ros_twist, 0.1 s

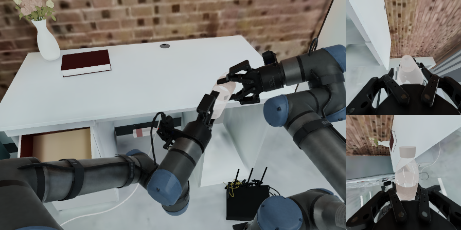R 292 -195 168, 32 84 -43, -18 -39 -90, 59. L 246 -155 158, 76 -64 12, -9 8 99, 87. Camera -272 73 603, 73 -14 -66, -19 -98 0

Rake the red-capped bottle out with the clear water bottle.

right_twist: {linear: {x: 0.000, y: 0.000, z: 0.000}, angular: {x: 0.00, y: 0.00, z: 0.00}}
right_gripper: {position: 0.019}
left_twist: {linear: {x: -0.001, y: 0.001, z: 0.004}, angular: {x: 0.00, y: 0.00, z: 0.00}}
left_gripper: {position: 0.084}
